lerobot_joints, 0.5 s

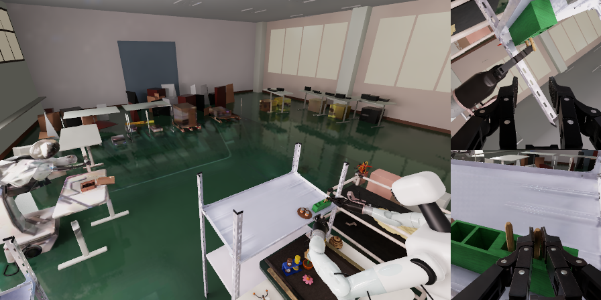R joints 59 -46 -59 54 35 -29 -65, 689 -252 372, 93 36 -10, 36 -93 5, 8. L joints -68 49 50 -71 -135 -39 25, 557 -9 396, 51 -83 -21, 78 36 51, 35. Camera -117 1122 1421, 79 -45 -42, -49 -87 0
{"right_j1.pos": 59.5, "right_j2.pos": -46.1, "right_j3.pos": -58.9, "right_j4.pos": 53.5, "right_j5.pos": 35.0, "right_j6.pos": -29.3, "right_j7.pos": -65.2, "right_grip.pos": 8, "left_j1.pos": -68.1, "left_j2.pos": 49.4, "left_j3.pos": 50.4, "left_j4.pos": -70.9, "left_j5.pos": -134.6, "left_j6.pos": -38.9, "left_j7.pos": 25.4, "left_grip.pos": 36}

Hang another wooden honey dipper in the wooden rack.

{"right_j1.pos": 59.5, "right_j2.pos": -45.3, "right_j3.pos": -58.6, "right_j4.pos": 55.3, "right_j5.pos": 35.3, "right_j6.pos": -27.9, "right_j7.pos": -65.3, "right_grip.pos": 0, "left_j1.pos": -49.4, "left_j2.pos": 58.5, "left_j3.pos": 36.7, "left_j4.pos": -77.1, "left_j5.pos": -130.2, "left_j6.pos": -28.3, "left_j7.pos": 44.4, "left_grip.pos": 37}
